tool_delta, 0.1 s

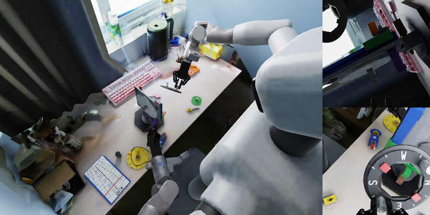R 85 648 517, -32 63 -71, -95 -22 23, 12. L -46 672 299, -25 9 96, -40 90 -19, 11. Camera 798, 0 85 52, 100 0 0

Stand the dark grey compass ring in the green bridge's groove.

R500502505499502500488 L500500500
